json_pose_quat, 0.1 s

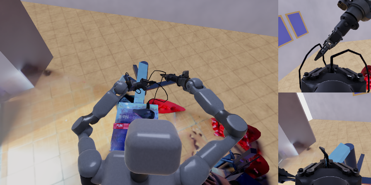R 740 -133 203, 61 67 -42, 60 -74 -30, 5. L 661 -87 205, 45 -86 -25, -88 -36 -32, 5. Camera -108 -5 1193, 56 3 -83, 5 -100 0
{"right": {"position": [0.740, -0.133, 0.203], "rotation": [0.296, -0.819, -0.203, -0.447], "gripper": 0.005}, "left": {"position": [0.661, -0.087, 0.205], "rotation": [0.227, 0.599, -0.517, 0.568], "gripper": 0.005}}

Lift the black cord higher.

{"right": {"rotation": [0.296, -0.820, -0.203, -0.446], "gripper": 0.000}, "left": {"position": [0.660, -0.091, 0.182], "rotation": [0.236, 0.616, -0.510, 0.553], "gripper": 0.000}}
